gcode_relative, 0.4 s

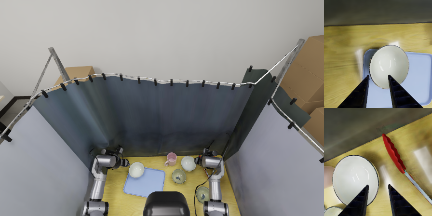R 520 -290 104, 46 12 -88, -29 -91 -28, 36. L 504 269 151, 36 -30 -88, -10 -95 28, 35. Camera -41 -26 1333, 70 1 -72, -1 -100 -3

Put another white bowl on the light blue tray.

T1 G91 G1 X4.5 Y9.3 Z-39.4 A0.3 B0.4 C-0.5 S18.3
T2 G91 G1 X0.2 Y-0.4 Z0.1 A0.0 B0.0 C0.0 S36.3
